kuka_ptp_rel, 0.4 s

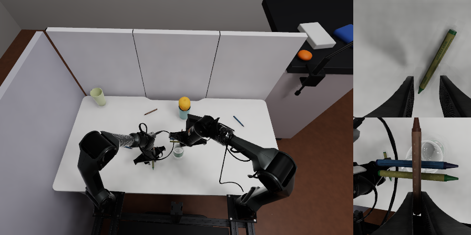R joints 47 91 -69 7 55 45, 229 -23 211, 9 33 -94, -3 -94 -33, 7. L joints -37 105 -45 -3 36 -64, 201 132 36, -9 -2 -100, 49 -87 -3, 26. Camera -115 -3 1005, 52 1 -86, 3 -100 1

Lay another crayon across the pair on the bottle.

R: PTP_REL {A1 0.11, A2 0.22, A3 0.00, A4 -0.02, A5 0.05, A6 -0.01}
R: GRIP(0.0)
L: PTP_REL {A1 -0.01, A2 -0.06, A3 0.06, A4 0.00, A5 -0.04, A6 -0.04}
L: GRIP(26.5)
